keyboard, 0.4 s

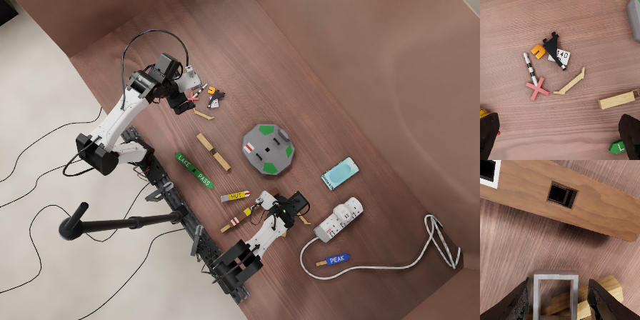R 156 1384 14, 9 98 15, 58 -17 80, 43. L -187 1196 409, 38 91 16, 42 -1 -91, 97. Camera 1406, 0 99 15, 100 0 0

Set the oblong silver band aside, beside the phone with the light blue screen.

R> x22
